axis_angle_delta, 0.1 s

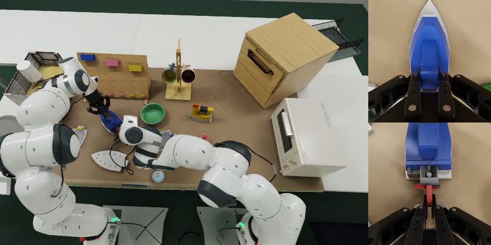R 442 319 33, 40 41 -82, 72 -70 1, 8. L 544 428 69, -23 -24 -94, 73 -68 0, 25. Camera -28 -24 1046, 48 1 -88, 3 -100 1

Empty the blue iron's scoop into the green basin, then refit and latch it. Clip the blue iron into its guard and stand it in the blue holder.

right position: -1.4 -1.4 0.1; rotation: 0.84 -0.41 0.35 1.0; gripper: 0.0
left position: -0.5 -0.1 -0.7; rotation: -0.07 0.98 -0.20 0.6; gripper: 0.0
